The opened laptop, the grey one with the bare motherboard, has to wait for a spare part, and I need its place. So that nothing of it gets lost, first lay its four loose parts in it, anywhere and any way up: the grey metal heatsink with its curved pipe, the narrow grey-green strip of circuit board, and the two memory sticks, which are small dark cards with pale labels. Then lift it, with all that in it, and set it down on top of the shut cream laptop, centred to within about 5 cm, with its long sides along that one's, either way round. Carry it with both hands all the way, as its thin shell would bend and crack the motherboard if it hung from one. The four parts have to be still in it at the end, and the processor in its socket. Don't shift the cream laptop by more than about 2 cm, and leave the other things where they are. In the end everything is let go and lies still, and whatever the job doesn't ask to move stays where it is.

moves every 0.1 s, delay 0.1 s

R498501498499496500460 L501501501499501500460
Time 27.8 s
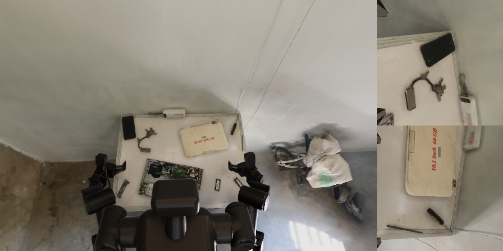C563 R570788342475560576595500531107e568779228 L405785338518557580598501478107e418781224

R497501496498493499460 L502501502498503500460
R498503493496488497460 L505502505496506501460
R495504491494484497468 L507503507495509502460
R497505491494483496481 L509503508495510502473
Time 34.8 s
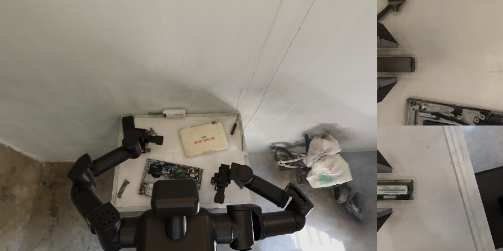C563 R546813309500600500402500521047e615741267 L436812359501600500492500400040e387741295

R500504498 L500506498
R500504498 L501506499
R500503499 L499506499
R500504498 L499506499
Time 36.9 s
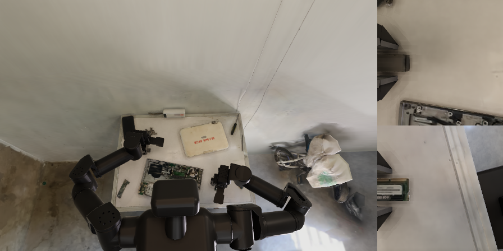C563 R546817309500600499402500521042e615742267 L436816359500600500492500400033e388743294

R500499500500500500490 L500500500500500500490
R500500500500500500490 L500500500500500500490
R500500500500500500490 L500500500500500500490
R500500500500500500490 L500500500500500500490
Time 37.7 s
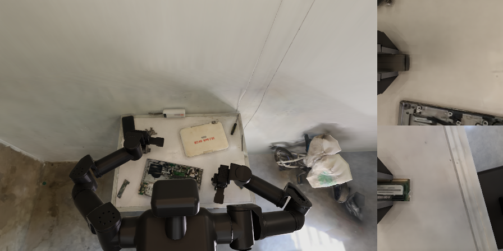C563 R545816309500600500402500521028e615741267 L436816359500600500492500400023e387743294

R500490499500500500472 L500485500
R497480499500499500472 L501479500501505500490
R495473501501497500490 L502476499501510500490
R488475500501494501490 L503480497501515500490
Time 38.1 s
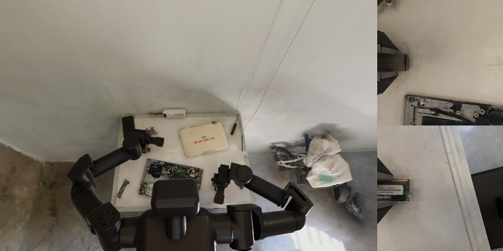C563 R545810308500600498402501519028e615741268 L437810357500600499485499401023e385740294

R483478498501492501490 L503485496501518499490
R476485495501491502490 L503490493500519499490
R474490493501491502490 L504491492500518500490
R474495492500491501490 L506492491500519500490
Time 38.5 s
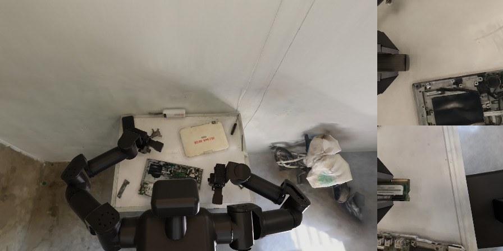C563 R538804306500600499400500509028e613743271 L438806355501600500462500408023e382737293

R474497494500490501490e486512518 L506493491500519499490
R475499494500490501490e486507520 L505495491500519499490
R478498495500491501490 L506496491500519500490
R478498495500491501490 L506497490500519500490
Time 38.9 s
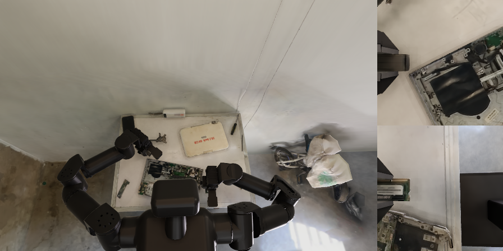C563 R529803303500600498400499496028e607749277 L441804351502600499437500422023e380735292

R479499494500490501490 L506497491501519499490
R480499494500490501490e487501520 L506498492501518499490
R481499495500491501490e488496523 L506498492500518500490
R483499497500491500490 L506498492500519500490
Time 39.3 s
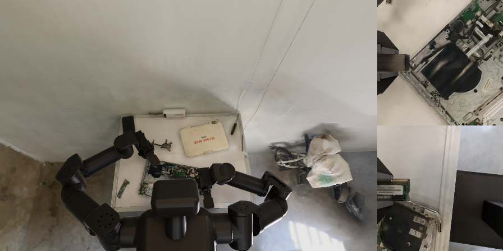C563 R521803301499600497401498483028e601752283 L444804346502600498418501443023e380733292

R483500496500491500490 L507498492500519500490
R483500495500490501490 L507499492500519500490
R484500495500490501490e488492522 L508499492500519499490
R485501496500491500490e488488524 L507499492500519499490
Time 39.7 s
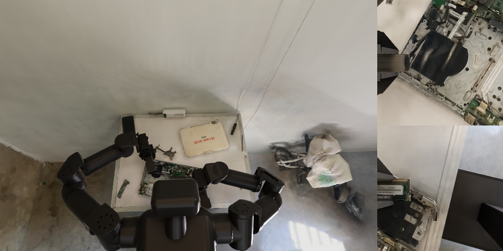C563 R513804298498600496405497469028e595753291 L447804341502600496404501472023e381732294

R488501499501491499490 L507499492500519500490
R487502497500490501490 L508499492500519500490
R487503496499490501490e487492518 L509500492500519499490e508504506
R488504497499491500490e487489520 L508501492500519499490e508505506
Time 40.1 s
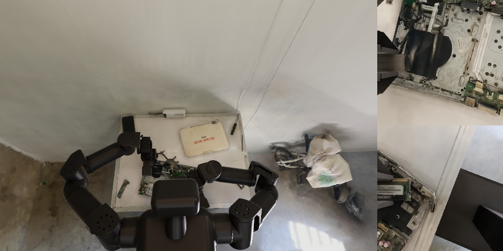C563 R508805297499600495409497458028e591751297 L449805337501600495400501497023e383732296

R491505500501491499490 L508502491500519500490
R492506499500491500490 L508503491500519500490
R493507498500492501490e489492513 L508504491500519500490
R495508499500494500490e492490513 L507505493500519500490
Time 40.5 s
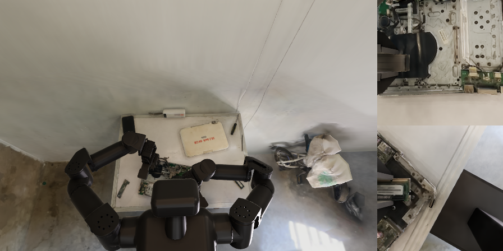C563 R505808296499600494415496447028e586749303 L452806332500600495403501525023e387733299

R498507502501496499490 L506506495499516500490
R498504501 L504504498500510500490
R498503500 L503504500500505500490
R499504500e498493506 L502504500500503499490
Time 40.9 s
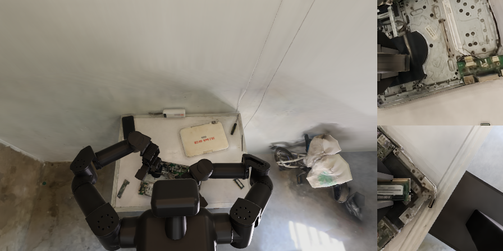C563 R504810296500600495417497444028e584747306 L454809330499600494410501543023e390734301

R499504499e499491506 L502505500
R500503502 L502504499500502500490
L502502499
R500502500 L502503500
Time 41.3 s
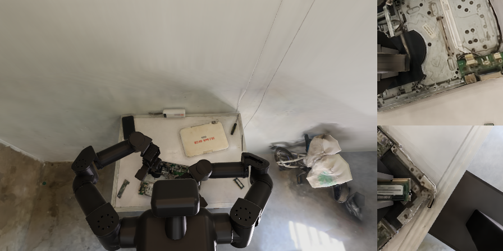C563 R503812296500600494418497444028e583745307 L454810330499600494411501546023e391735302

R499502500 L501505500
Re499494504 L501504500
Re499494504
hold
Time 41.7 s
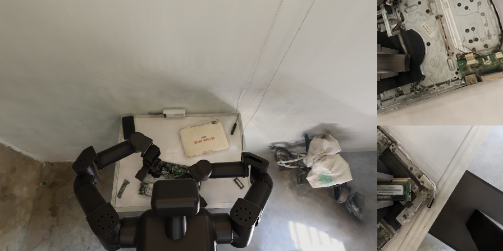C563 R503812296500600495417497444028e583745307 L454812330498600494411501546023e391736302

hold
hold
R500499500500500500520 L501499500500500500522
R500499500500500500520 L500498500500500500522
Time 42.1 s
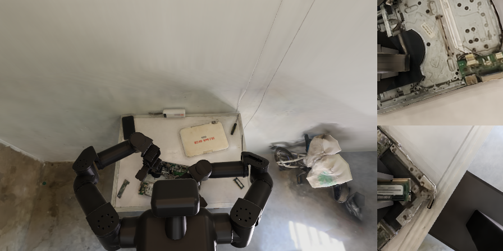C563 R503812296500600495418497443029e583744308 L454812330499600494412501547024e391736302

R503490501500500500517 L499493500500500500519
R506481502500500500505 L498488499500500500506
R517480507 L492484496
R527482509 L486483493
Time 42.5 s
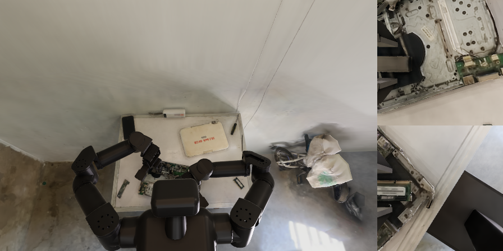C563 R505808296500600494418496443046e585742308 L454809329499600493412502547044e390734301

R526486508e524478494 L486486494
R527492509e524480491 L484491492501499500500
R534497509501499500500 L481494489
R531499508 L483496490
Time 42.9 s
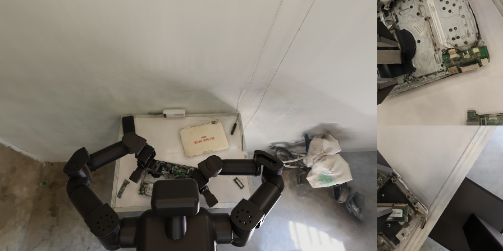C563 R518803298499600494418496442046e596734303 L447804325499600494411502546044e384731297

R530499508 L482499488501499500500
R532499509 L480499486
R525500508 L484500488
R526500509502500499500 L484500489
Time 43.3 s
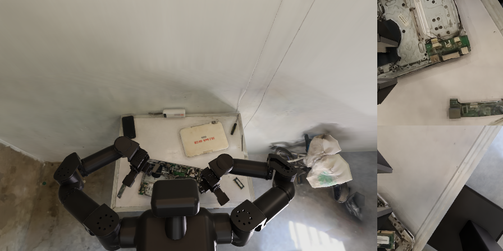C563 R529803300499600494418496442046e604729297 L441804321499600495411502546044e378730291

R532500509 L481500486501499500500
R523499507 L486500491
R521499507 L487500490
R527499508 L484500488
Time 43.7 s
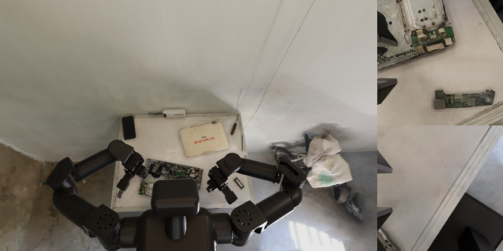C563 R538803302500600496419497442046e610726291 L435804317499600496411501545044e373729285

R532500510 L480500486500499500500
R530499510501500500500 L481500487
R529499509 L482500487501498500500
R528499509502500499500 L482500487
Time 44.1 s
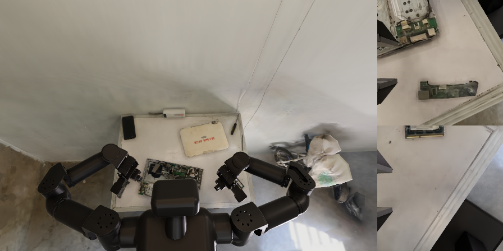C563 R550803305499600496420497441046e615722284 L428804312500600497410501544044e369727278

R526499508 L483500488
R524499507 L484500489
R523500507 L485501489500499501500
R523500506 L486501490
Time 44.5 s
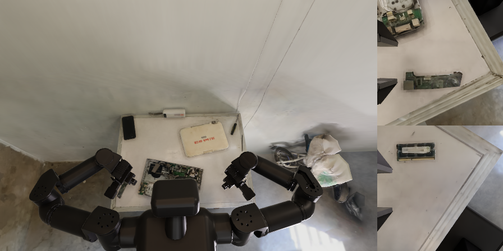C563 R561803307500600497420498440046e618719278 L421804308499600497410501543044e365724271

R521501506501500500500 L487502490501499500500
R520501506 L487503491
R519502505 L488504490500498500500
R518504504501500499500 L489504491
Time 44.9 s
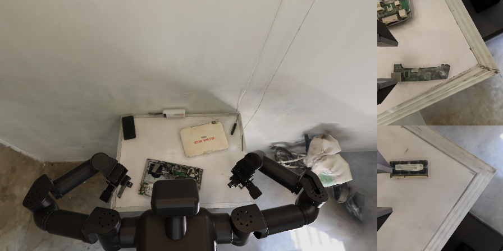C563 R567804309499600498420498440046e620717275 L416805305500600498409501542044e363722266

R516505503 L490505493
R515506501 L491506494501499500500
R513507501 L493507494
R510507501501500499500 L495506495
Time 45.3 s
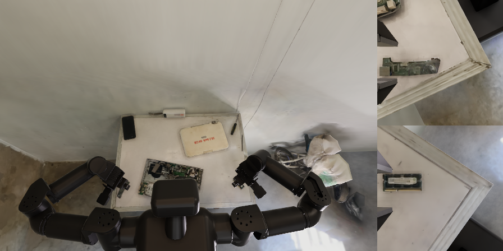C563 R573806311500600499420499439046e621716272 L412807303500600499409500541044e361720262

R507506500 L497505496
R504506499 L498505497500499500500
R504506499 L499505498
R503506498 L499504497
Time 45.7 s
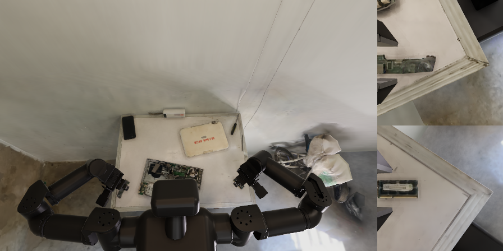C563 R576808311500600500421501439046e621716271 L411810302500600499408500540044e361720260

R503506498 L499504498
R503505498 L499503498500499500500
R502505498 L499504498
R502505499 L499504498
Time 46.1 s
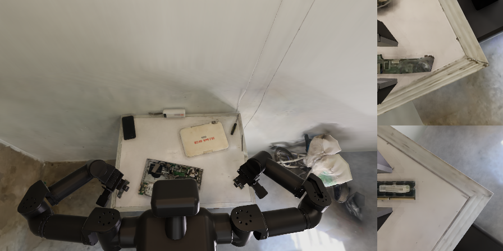C563 R576810311501600500421501439046e621716271 L411811301500600499408500540044e361720260

R502504498 L500503498
R501503498
R501502498
hold
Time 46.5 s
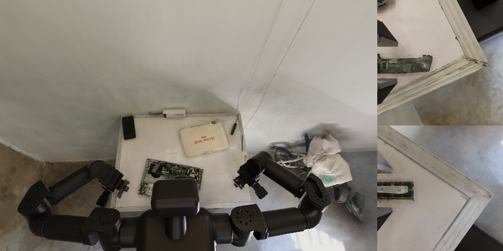C563 R577811311501600500421500439046e621716271 L411812301500600499408500539044e361720260

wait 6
R500502501 L499502500501500500505
R500504501 L499504500501500500505
R499505500 L499505499
R499504500 L500503499
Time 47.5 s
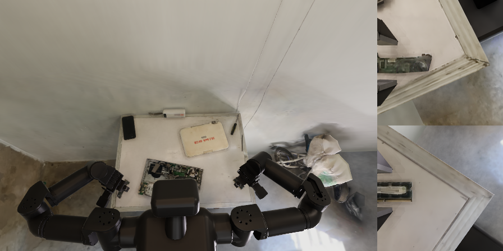C563 R577812311501600500420501440046e621717271 L410813301500600500408500539048e361720259

R499504500 L500503500
R499504501 L500505500
R499505500 L500506500
R499504500 L500504500
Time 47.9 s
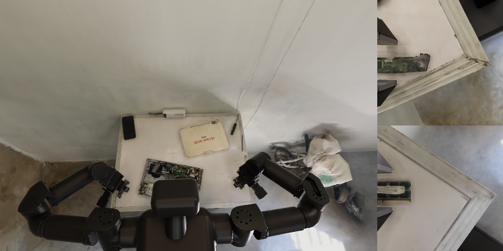C563 R577814311501600500420501440046e621717271 L410814301500600500408500539048e361721259

R499504500 L500504500
R500504500 L500505500
R500505500 L500505500
R499504500 L500504501
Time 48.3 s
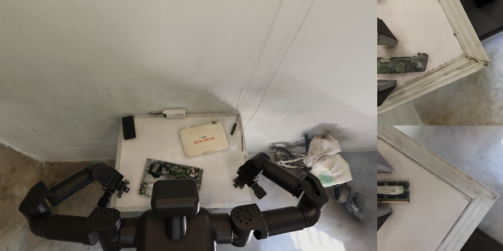C563 R577815311501600500420501440046e620718272 L410816301500600500408500540048e361721260

R499503500 L500503501
R500503500 L501504500
R500503500 L501504500
R499503500 L500503500
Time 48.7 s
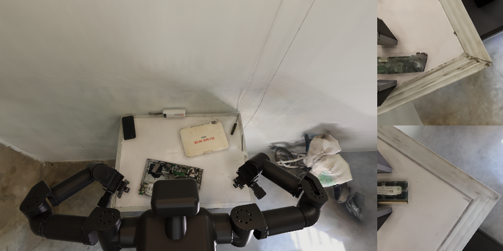C563 R577817311501600500420501440046e620718272 L410817301500600500408500539048e361722260

R499503500 L500503501
R500500500 L500500500
hold
R500499500 L500499500
hold
R500498500500500500495 L500498500500500500495
R500497500500500500495 L500498500500500500495
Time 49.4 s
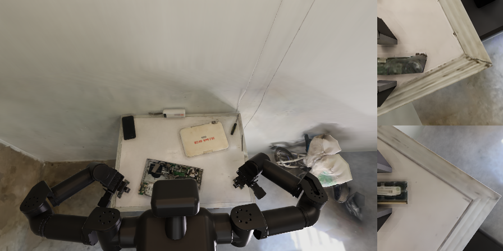C563 R577817312501600500420500440046e620718272 L410817300500600500408500539048e361722260

R500497500500500500490 L500498501500500500490
R499497500500500500490 L500498501500500500490
R499498501500500500490 L500499501500500500490
R499499501500500500490 L500499501500500500490
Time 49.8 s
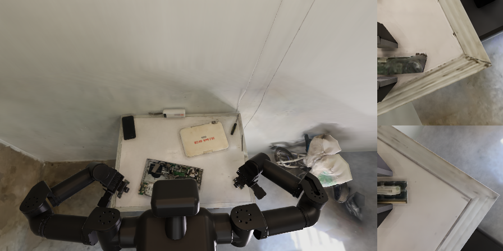C563 R577816311501600499420500440036e620718272 L410817301500600500408500539038e361722260

R499499501500500500490 L501499500500500500490
R499499501500500500490 L501500500500500500490
R500499501500500500490 L500500500500500500490
R500499501500499500495 L500500500500500500495
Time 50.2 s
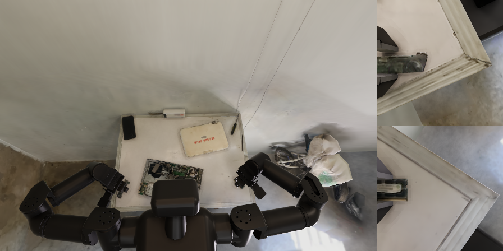C563 R577816311501600499420501440028e620718272 L410817301500600500408500539031e361722260

R498488501500499500472 L501493500500500500470
R496477501500500500472 L501487500500500500470
R482468506501500501472 L504477504501500500471
R470465508 L508469506
